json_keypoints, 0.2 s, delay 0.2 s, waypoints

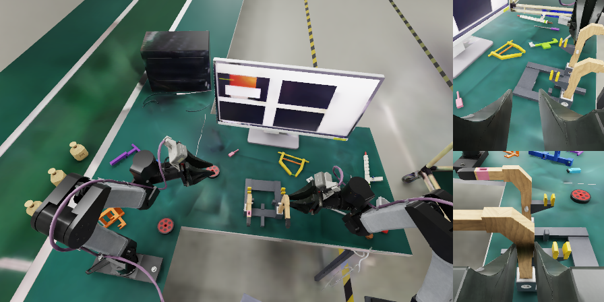R 253 -48 128, -8 100 1, 100 8 3, 18. L 290 212 192, 39 -92 7, -92 -39 1, 29. Camera -141 80 869, 60 11 -79, 18 -98 0
{"right": {"points": [262.6, -167.3, 126.8, 233.8, -49.2, 127.6, 271.5, -46.1, 128.9]}, "left": {"points": [242.9, 321.6, 183.8, 267.9, 202.0, 192.2, 312.6, 221.2, 191.8]}}

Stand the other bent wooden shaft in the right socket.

{"right": {"points": [264.9, -167.1, 110.8, 244.5, -48.4, 111.2, 264.4, -46.6, 111.6]}, "left": {"points": [243.9, 321.9, 183.0, 267.9, 202.2, 191.2, 312.6, 221.0, 191.2]}}
